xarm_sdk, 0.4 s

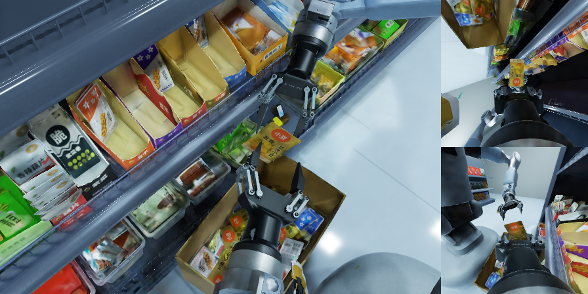R 424 -37 628, -34 82 -46, 92 40 4, 64. L 379 10 668, 50 -85 -13, 82 42 39, 75. Camera 228 291 1179, 38 -37 -85, -69 -72 0
right.set_servo_cartesian([424.2, -37.0, 627.6, 175.3, -62.7, 117.5])
right.set_gripper_position(525)
left.set_servo_cartesian([378.6, 9.7, 667.7, 108.4, 65.9, 47.4])
left.set_gripper_position(617)

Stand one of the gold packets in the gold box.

right.set_servo_cartesian([424.1, -36.9, 627.5, 175.2, -62.8, 117.6])
right.set_gripper_position(473)
left.set_servo_cartesian([391.0, -14.3, 667.3, 112.9, 65.0, 51.5])
left.set_gripper_position(622)
